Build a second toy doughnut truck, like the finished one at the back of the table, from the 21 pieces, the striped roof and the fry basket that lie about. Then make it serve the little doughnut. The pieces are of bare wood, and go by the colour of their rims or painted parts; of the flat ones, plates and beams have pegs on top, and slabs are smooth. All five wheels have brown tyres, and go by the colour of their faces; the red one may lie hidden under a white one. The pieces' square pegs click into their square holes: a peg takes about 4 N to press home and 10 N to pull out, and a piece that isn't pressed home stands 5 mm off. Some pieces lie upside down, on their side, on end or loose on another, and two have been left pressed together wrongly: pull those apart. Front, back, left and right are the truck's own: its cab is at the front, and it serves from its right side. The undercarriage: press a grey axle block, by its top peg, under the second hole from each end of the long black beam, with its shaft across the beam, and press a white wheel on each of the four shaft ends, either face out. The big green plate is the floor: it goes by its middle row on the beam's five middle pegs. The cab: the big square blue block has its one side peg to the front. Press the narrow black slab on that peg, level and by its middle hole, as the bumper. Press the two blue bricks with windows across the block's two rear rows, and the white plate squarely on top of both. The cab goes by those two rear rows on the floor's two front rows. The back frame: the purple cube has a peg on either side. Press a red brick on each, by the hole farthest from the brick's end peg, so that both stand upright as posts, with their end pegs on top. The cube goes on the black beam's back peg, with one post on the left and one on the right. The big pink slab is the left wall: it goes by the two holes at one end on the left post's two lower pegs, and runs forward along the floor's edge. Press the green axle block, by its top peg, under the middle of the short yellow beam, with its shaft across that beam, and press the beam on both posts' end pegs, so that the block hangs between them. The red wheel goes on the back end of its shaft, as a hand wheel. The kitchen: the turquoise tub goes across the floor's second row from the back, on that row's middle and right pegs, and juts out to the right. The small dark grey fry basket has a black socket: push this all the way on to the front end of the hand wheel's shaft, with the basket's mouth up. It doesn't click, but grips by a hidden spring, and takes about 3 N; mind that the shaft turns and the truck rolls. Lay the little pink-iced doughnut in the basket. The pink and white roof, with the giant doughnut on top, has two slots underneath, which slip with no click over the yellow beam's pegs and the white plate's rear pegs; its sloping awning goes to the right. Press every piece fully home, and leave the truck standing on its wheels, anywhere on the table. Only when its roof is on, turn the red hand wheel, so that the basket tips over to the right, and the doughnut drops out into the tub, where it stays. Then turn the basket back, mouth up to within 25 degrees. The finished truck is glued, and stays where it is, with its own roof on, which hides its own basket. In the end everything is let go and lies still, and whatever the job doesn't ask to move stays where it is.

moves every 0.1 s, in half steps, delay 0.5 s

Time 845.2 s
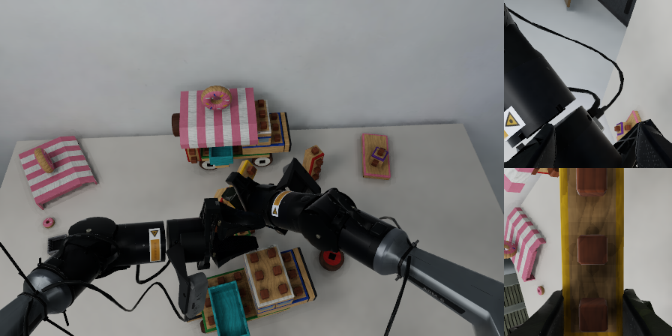C558 R487651328443566548561574472031 L501635304596522518483595473046

R492476496506498504490 L473420487532482498500
R492476498506498504490 L477432489528484497500
R500470494505502510490 L472432495524480495500
R509462490505506514490 L466428502524474493500
R508462492505506514490 L472436504520478493500
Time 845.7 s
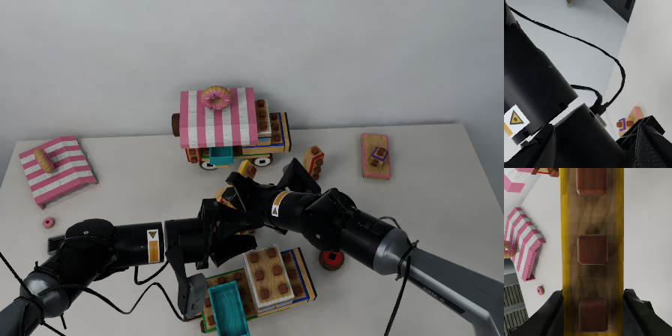C558 R487651328442566548561574472031 L500632304595522522483596478046

R527466479503512518490 L467438514515474491500
R546470464501516522490 L461438524513470489500
R546472464499516520490 L463442524511472489500
R529454482507514526490 L454442536507468484500
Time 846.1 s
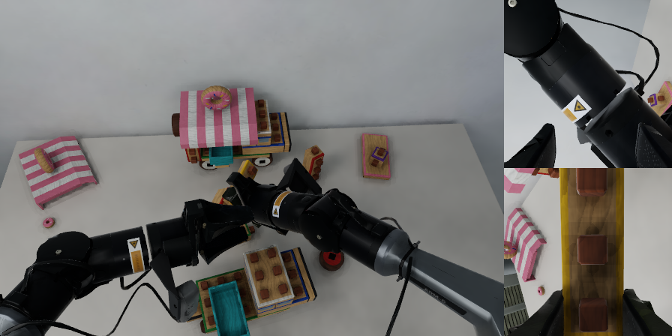C558 R489650327442565549559575471031 L495620303592515537487599492046

R514436499518512533490 L446438545503464480500
R499416512528510540490 L435434553501458476500
R491404522532508540490 L429432554501456476500
R491420518526506529490 L446444537501468482500
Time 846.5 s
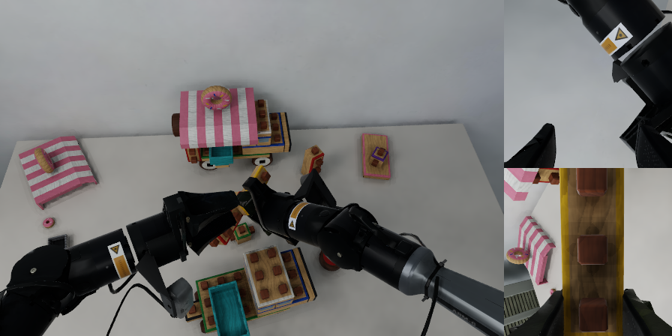C558 R495648323442562553551578465031 L491613306587509549491600497046

R493418516526504529490 L442446533501468480500
R497412512528504532490 L436442533499466478500
R500428508523504527490 L449450523501474482500
R517440489516504531490 L441448521501472480500
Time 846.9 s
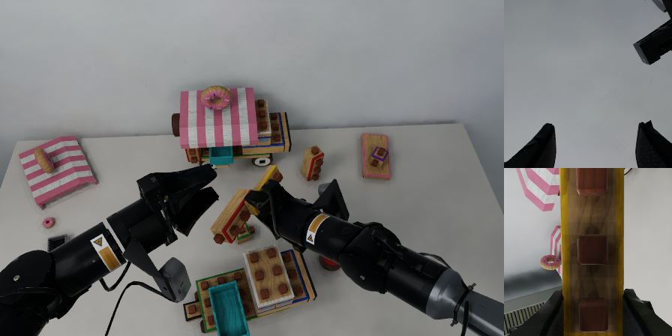C558 R497641323436547561536588470031 L482607314576502565502600495046

R536456468512504535490 L435444521499470474500
R547482452504504536490 L427438518500468470500
R551498445498502534490 L427438514500470468500
R543504452497502528490 L440444507501476472500
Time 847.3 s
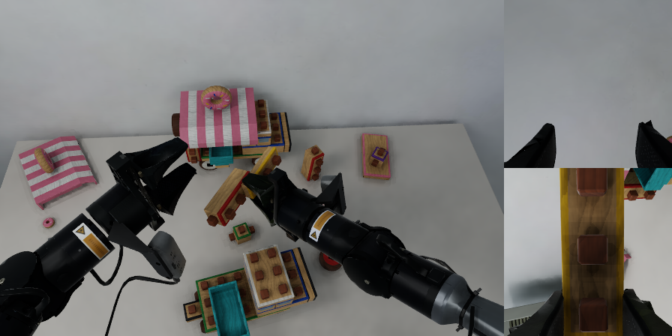C558 R496631326433530567522595479031 L474602321563498578511599493046

R536496458499500528490 L438448507500476470500
R532486460503498528490 L431450508498476466500
R524478467507498526490 L435478523492476472500
R515476475507498520490 L442506535487478479500
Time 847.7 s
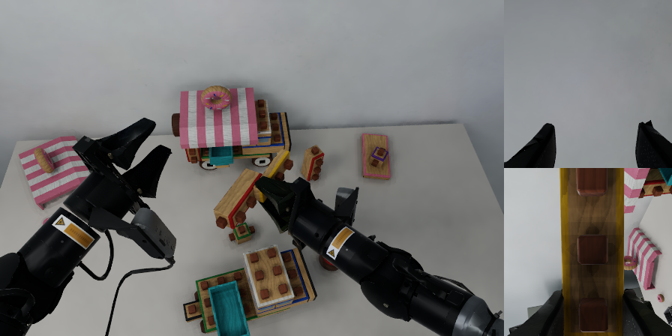C558 R503631319431519569507598479031 L464597325549493587525597493046

R511474485507498516490 L454520540487482489500
R505474490507498512490 L462534544486486495500
R502476494506500508490 L468542544486488497500
R500478498506500506490 L476536539490492497500
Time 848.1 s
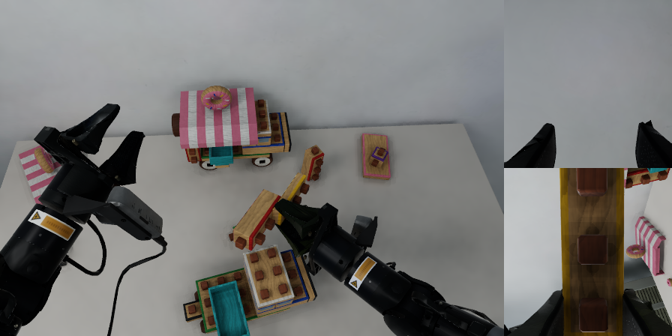C558 R509634312429514569495597476031 L454594328536491593540591493046

R500478498506500506490 L482526529494496498500
R500480498506500506490 L501514518500504504500
R500480498506500506490 L522506509504512508500
R500480498506500506490 L548506503507524514500
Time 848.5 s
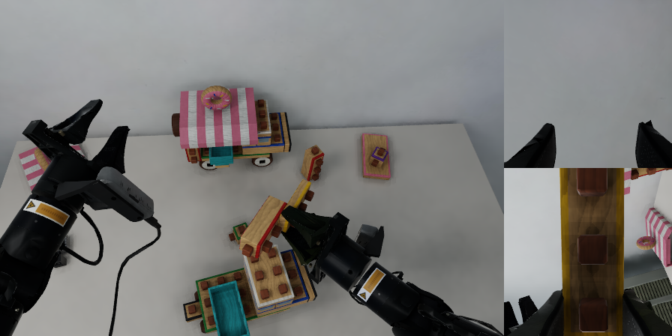C558 R510633311428510569491597476031 L448602335527500596545589487046

R500480498506500504490 L568510500511532519500
R500480498506500504490 L582516494511540521500
R500480498506500504490 L589520489511544521500
R500480498506500504490 L591524483511546521500
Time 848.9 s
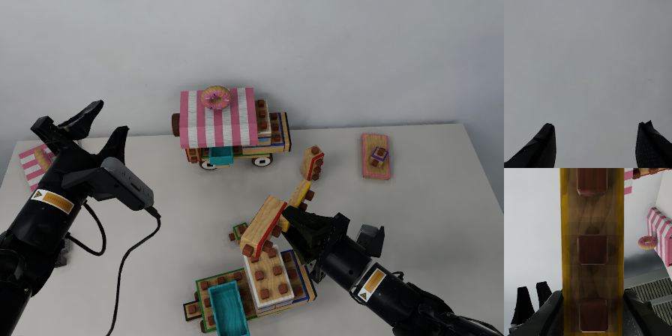C558 R510633310428509569490597477031 L447606338527503596544589485046

R500480498506500504490 L591528477511546521500
R500480498506500504490 L588532469509548519500
R500482500504500504490 L586534463509548519500
R500486500 L582538456507548516500
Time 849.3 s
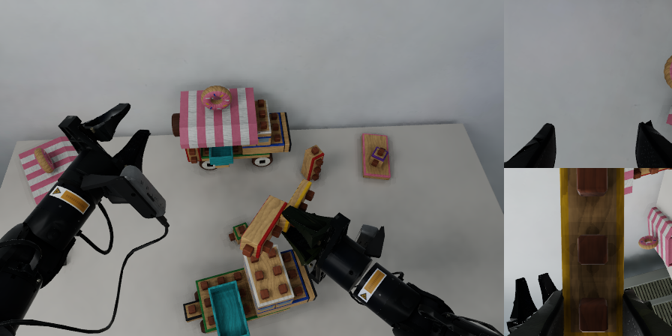C558 R510633310428509569490597477031 L458609339543503590532593482046

R500490502 L581540450507550514500
R498490502 L575542444505550512500
R498492502 L569542440503550512500
R498492500 L546526454504536508500
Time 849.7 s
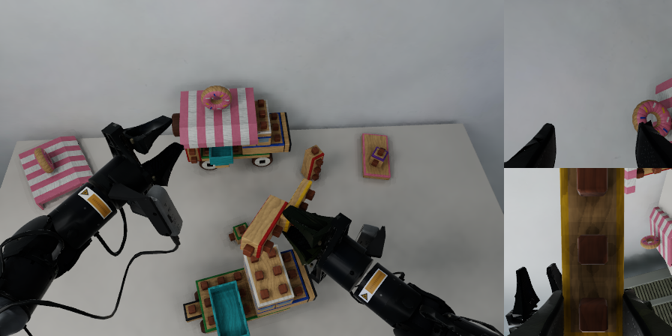C558 R511632310428508569490597478031 L471615335563506577517596479046

R498492500 L543526452502536508500
R498492500 L543528448502536506500
R498492502 L537524454500532504500
R498492502 L532522456500530504500
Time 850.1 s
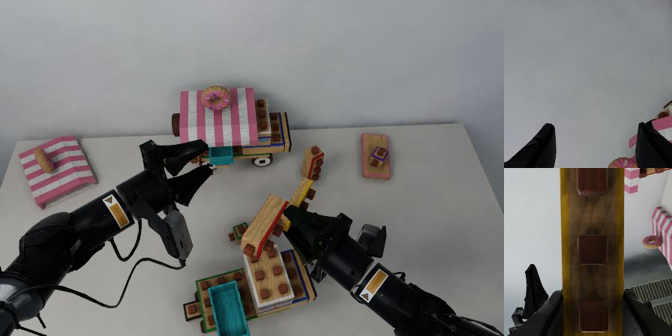C558 R511632310428508569489597478031 L483623328580510559505597478046

R498492502 L526520457500526504500
R498492502 L524518459500526504500
R498492502 L520516463500524502500
R500492502 L513510473500516500500
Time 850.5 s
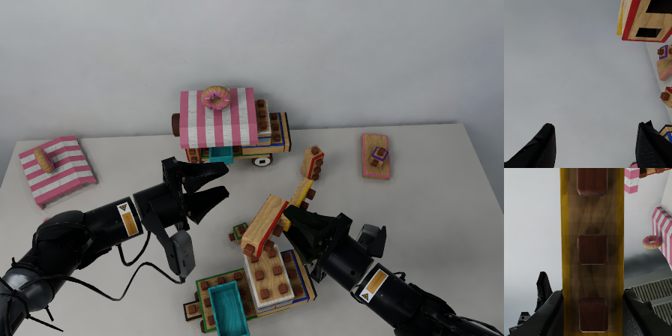C558 R511632310428508569489597478031 L490628321589513543497597477046

R500494502 L515506479502512500500
R498496500 L517504483502510500500
L519504485500512500500
L517504487500510500500
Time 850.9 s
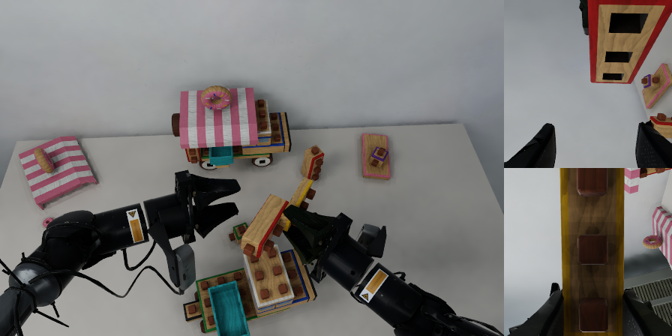C558 R511631310428507569489597478031 L493631316593515533493597477046

L519500491500508500500
L518496495502506500500
L514494497
L508492502
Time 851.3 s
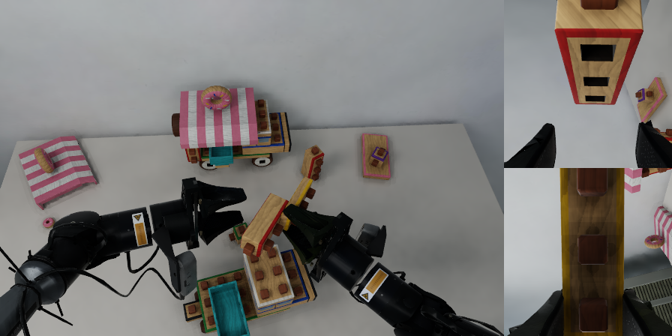C558 R511631310428507569489597478031 L495633314594516529491597477046

L504490504
L502490504
L502490504
L502490504
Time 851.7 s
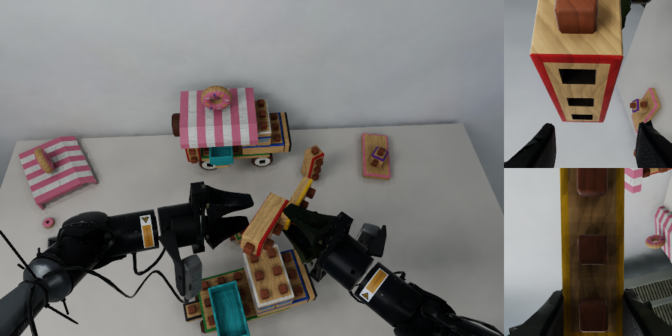C558 R511631310428507569488597479031 L498634312595516526490596476046

L502490504
L502490504
L500492504
L500494502
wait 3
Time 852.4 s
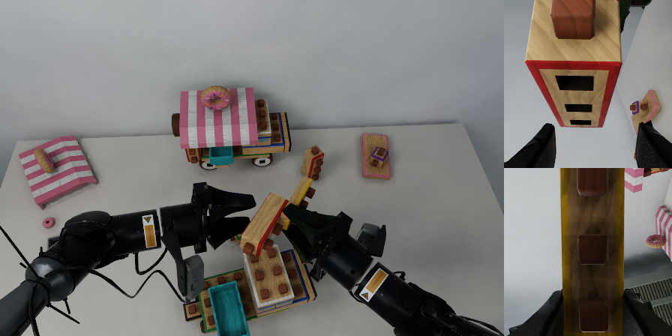C558 R511631310428507569489597479031 L498633313595516526490597477046

L504496500
L508494500502500502500
L516494503
L524492503
L528496505
L528502507
L520504509
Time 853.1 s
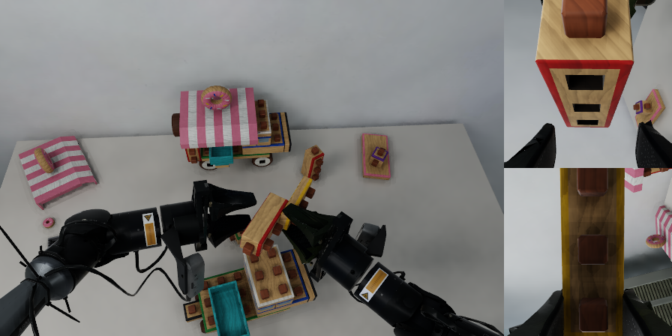C558 R511631310428507569489597479031 L499632313595516526490597478046

L518504507
L516502507
L518500507
L516500507
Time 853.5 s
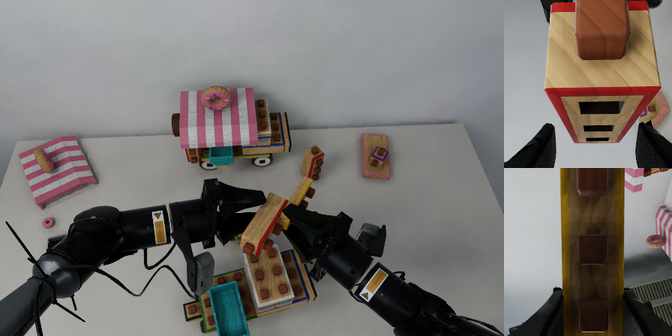C558 R511631310428507569489597479031 L503632313595517526489597479046

L516502505
L514502505
L510502505
L506500502
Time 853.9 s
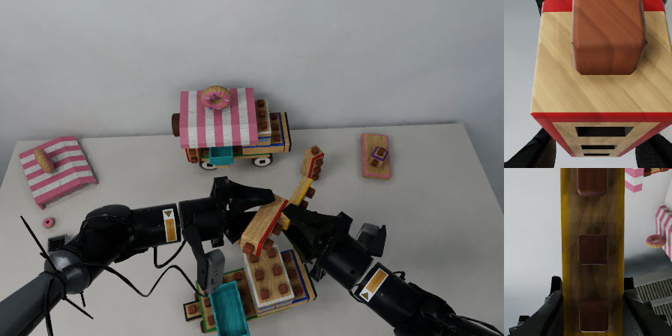C558 R511631310428507569488597479031 L506633314595517526489597478046

hold
L502498500500500502460
L500498500500500502460
L500500500500500500469
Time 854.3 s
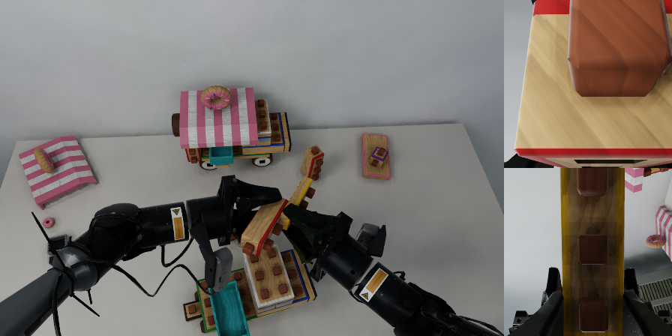C558 R511631310428507569488597479031 L508633315595517526489597478046

L500500500500500500470
L500500500500500500470
hold
hold
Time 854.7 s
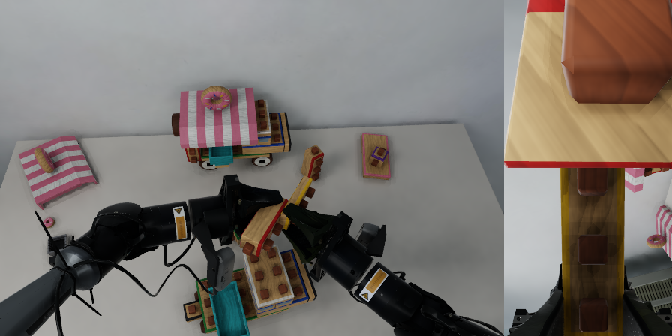C558 R511630310428506569488597479031 L509633315595517526489597478031

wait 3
R504506500 L487504519500490502490
R508510500498502500490 L476508541500482504490
R510514499496502500490 L465512554500476506490
R512518499496504498490 L457516564500472508490
R514522499494504498490 L450518571499466510490
R516524497494504496490 L442520581499462512490
R518526497494504496490 L435522589497458512490
R518528497492504496490 L427524594497456512490
R518528497492504496490 L421524600497454512490
R520530495492504496490 L414526606497450514490
R520530495492504496490 L414526606497450514490
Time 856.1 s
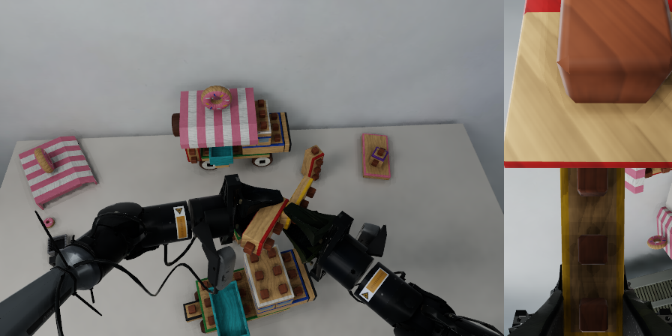C558 R511631311428506570488597479031 L509633316595518527488597478031

R520530495492504496490 L410526609497448514490
R520530495492504496490 L406526613497446514490
R510524495492502496490 L442516565498468508490
R506516498 L483500519500492500490
R504512500 L489496511500496500490
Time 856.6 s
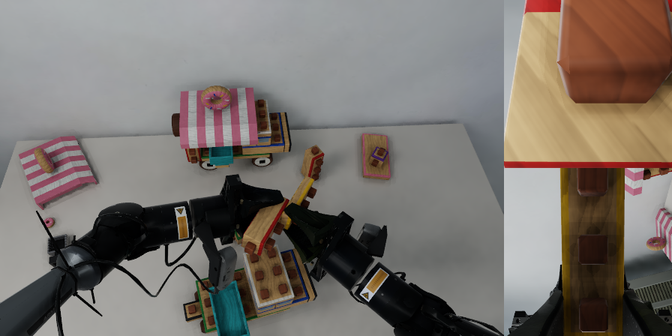C558 R512632311429507570488597478031 L506635320592520534487597477031

R504512500 L487496513500494500490
R504512500 L485496513500492500490
R504512500 L487498511500494500490
R504510500 L492496508
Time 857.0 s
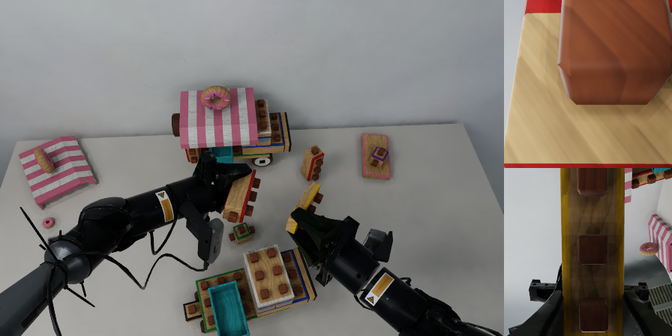C558 R514634310430509571489596476031 L496639332582526550486595473031

R504508500 L494494506
R504508500 L494494504
R502508500 L494494504
R502506500 L494494504
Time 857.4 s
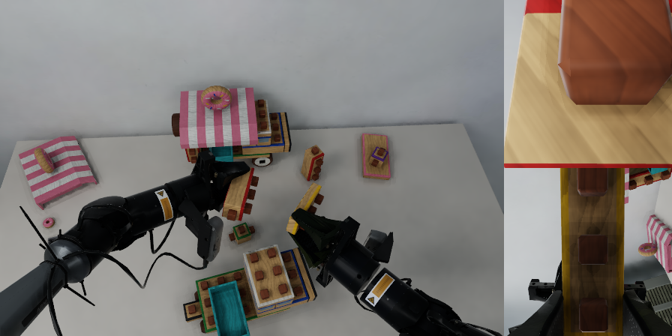C558 R514635310430510571488596475031 L495639333581527552486595473031

R502506500 L494494504
R502506500 L494494504
R502506500 L496494504
R502506502 L498494502
R502506500 L500496500
R502506502 L500496500
R502506500 L500496500
R502506500 L500496500
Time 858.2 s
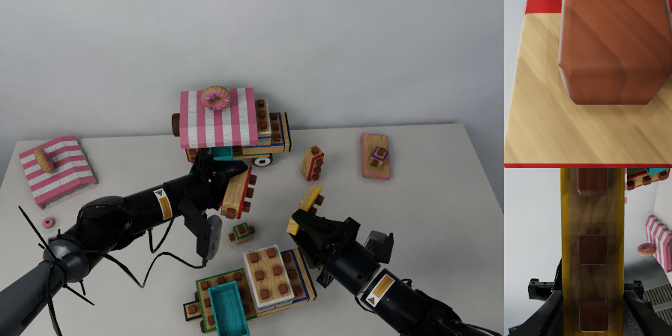C558 R514635310430510571488596475031 L494639334581527553486595473031

R502506502 L500496500
R502506500
R502506500 L500496500
R502506500
R502506500
R502506502
R502506502
R502506502
R502506500
R502506500
R500506500
R500504500
hold
R496508508500500492490 L488484507504494498490
R493514514503500484490 L475470515506486496490
R487518523505500474490 L459450522508478494490
R482520531508498468490 L447438525510472495490
R482516531508498470490 L449444523510474497490
R482518535510498466490 L449446521508474494490
R478522541512496459490 L449446519508474494490
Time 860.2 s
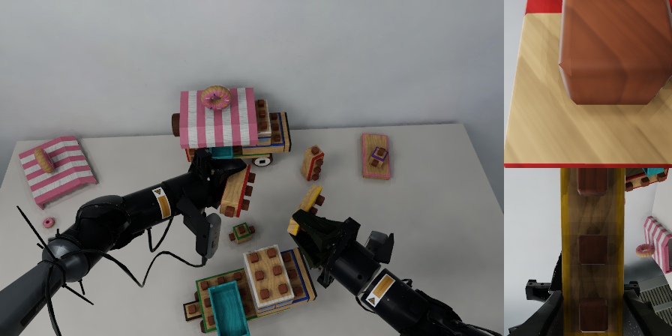C558 R514636310431512571491596475031 L493637335580525555488596473031

R475522547516494455490 L455454516506476494490
R475520551516494455490 L463462510506480494490
R475518555518492457490 L478478507502488496490
R475516557520492457490 L488490503502494500490
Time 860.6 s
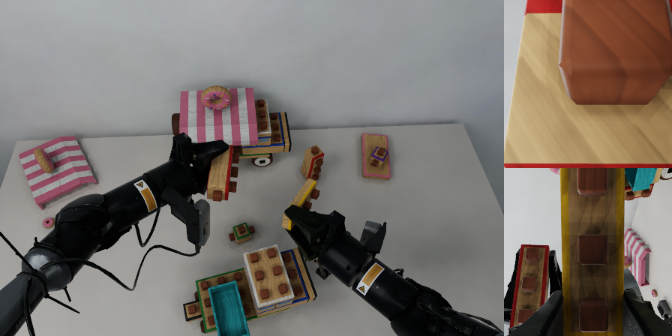C558 R512639315432520571507597478031 L485628339572520567494597478031

R477520555520490457490 L494498502
R477522553518488455490 L496498500
R490542538506490456490 L496498500
R499560520494490456490 L496498500
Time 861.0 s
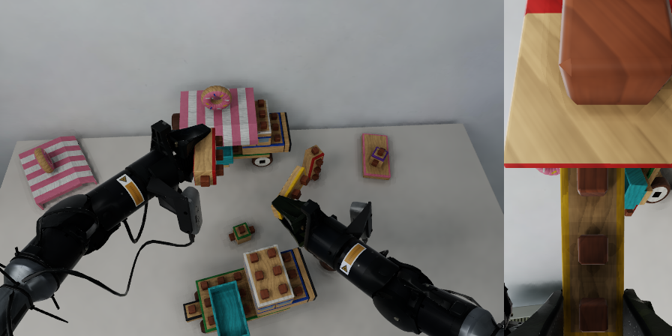C558 R507642322436530570531594488031 L479621341565515575500598480031

R512576499482492457490
R521580487476494459490
R527580481472494458490
R529576478472494458490
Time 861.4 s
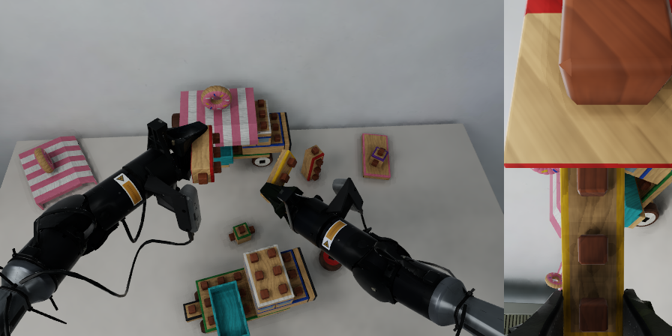C558 R503648330440540569554584498031 L478621341564515575501598480031

R523564491480488459490
R516554505488482459490
R503540526498476462490
R494530538504472464490
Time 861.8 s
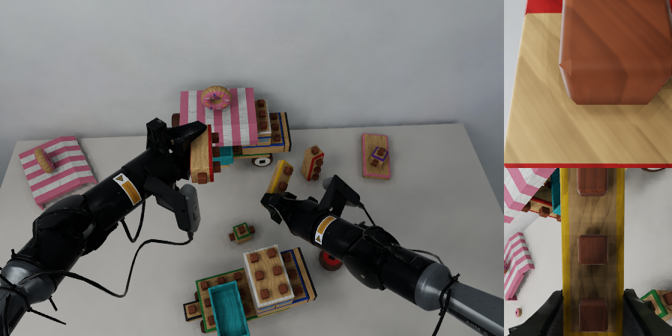C558 R506659328448559561570571491031 L478621341564515575500598481031

R490528544506470464490
R490528546508468466490
R494534542504468464490
R498536538502466464490
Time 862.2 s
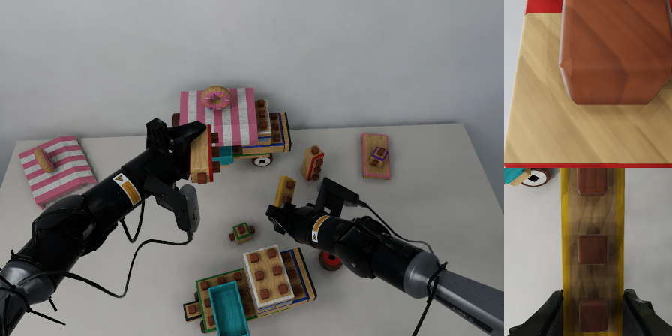C558 R508669328459575551586551495031 L478621341564515575500598481031

R502540530498466464490
R507544526496466464490
R511546521494468466490
R513546517490468465490
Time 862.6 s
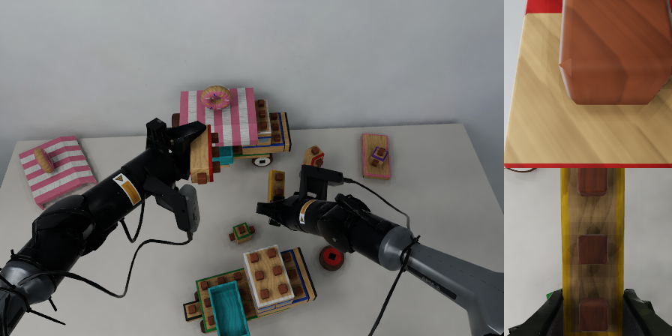C558 R507673334463580548593536510031 L478621341564515575500598481031

R515546513488466465490
R517546511488466467490
R520550509488468469490
R520556507487470473490
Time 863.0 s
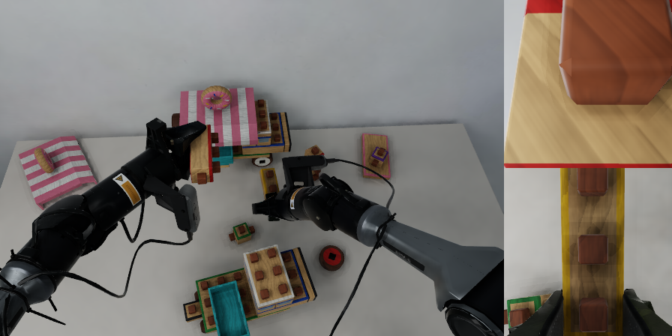C558 R507680338471587540594518528031 L478621341564515575500598481031

R514556505491478481490
R510552503495486488490
R504538502496494494490
R502528504
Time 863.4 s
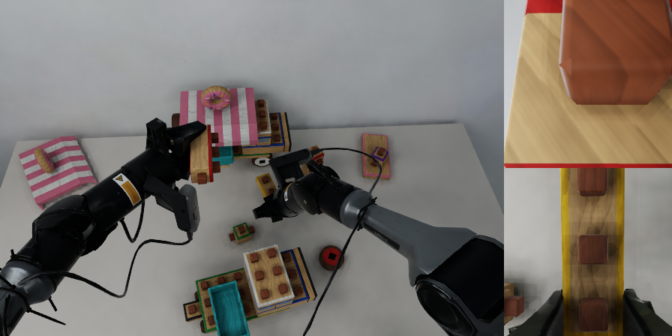C558 R509688340480593530589505544031 L478621341564515575500598481031

R500520506
R500516508
R500512506
R502510504
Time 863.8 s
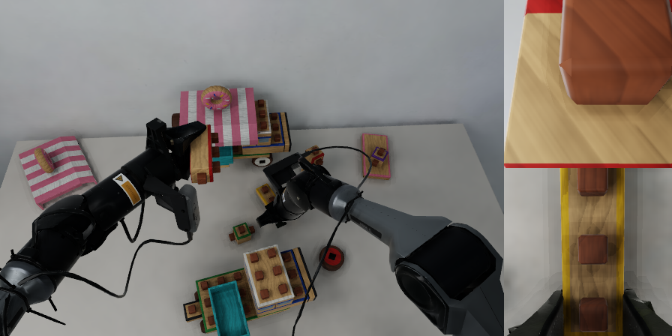C558 R512696339485596523585500553031 L478621341564515575500598481031

R502508502
R502508502
R502508502500500500515
R502508502500500500515
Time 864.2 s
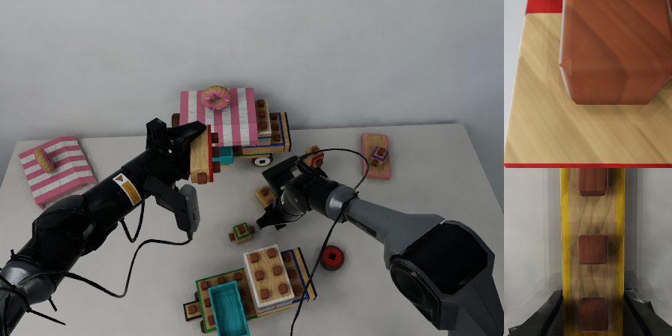C558 R511698340485596524585500553031 L478621341564515575500598481031

R502508502500500500513
R502508500
R504510500
R502508500
R502506500
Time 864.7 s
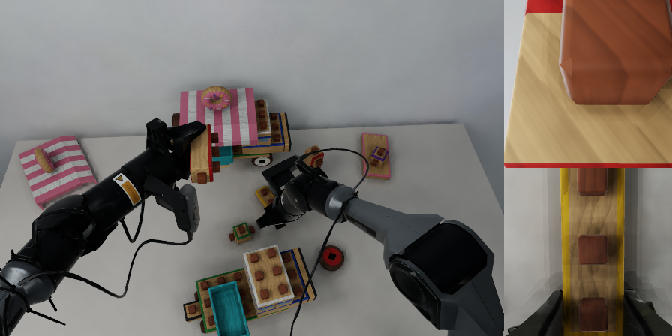C558 R511698340485596524585500553044 L478621341564515575500598481031

R502506500
R502506500
R502506500
R502498498
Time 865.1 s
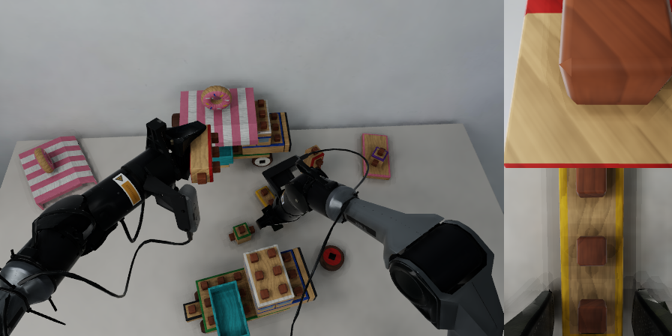C558 R511698340485596524585500553044 L478621341564515575500598481031

R502492496
R504482494
R506474492
R507472490
R507478490
R507482490
R507482488
R507480488
R507484490
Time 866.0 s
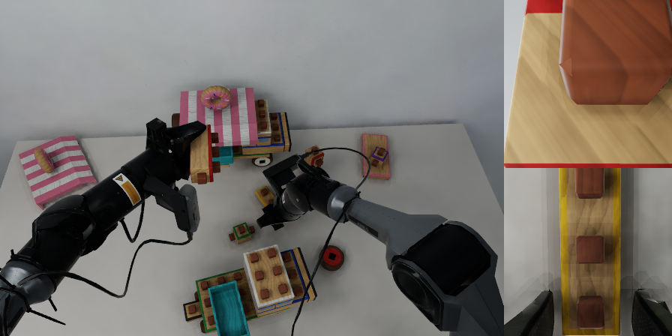C558 R511696340484596525585500553045 L478621341564515575500598481031

R507486490
R507486490
R505488490
R504492492
